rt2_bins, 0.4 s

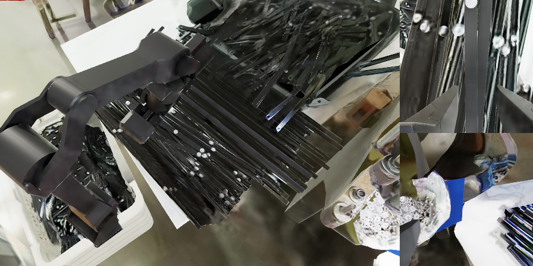R 354 -226 276, 75 1 -66, 1 -100 -1, 86. L 233 355 89, -14 31 -94, 95 32 -3, 29. Camera 98 11 713, 27 34 -90, 79 -61 0

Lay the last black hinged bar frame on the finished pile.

0 128 128 128 128 128 128 0 128 128 145 128 128 128 171
